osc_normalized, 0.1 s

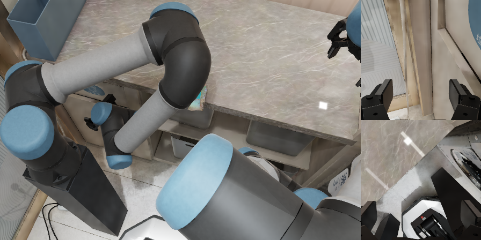R 329 -339 314, -2 -1 -100, -67 -74 2, 85. L 286 409 -243, 16 83 -54, 97 -23 -7, 58. Camera -219 -115 947, 44 14 -89, 30 -95 0

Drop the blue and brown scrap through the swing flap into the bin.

[0.000, 0.000, 0.000, 0.000, 0.000, 0.000, -1.00, -0.002, -0.006, -0.001, -0.002, 0.005, -0.006, -0.36]
